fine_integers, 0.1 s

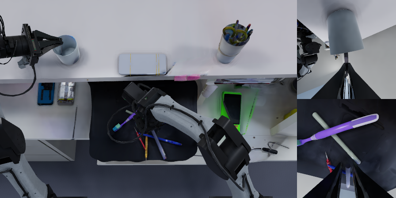R 279 -6 43, 0 1 -100, 41 -91 -1, 27. L 461 269 305, 36 -85 -39, 93 31 18, 8. Camera -2 10 1049, 36 -1 -93, 0 -100 1
27927,-584,4318,-30573,-6583,-70,2710,46052,26893,30481,12834,15680,-6277,767

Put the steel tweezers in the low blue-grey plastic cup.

27657,-892,4126,-30675,-6753,52,304,46143,26373,29798,12935,15616,-6518,3780
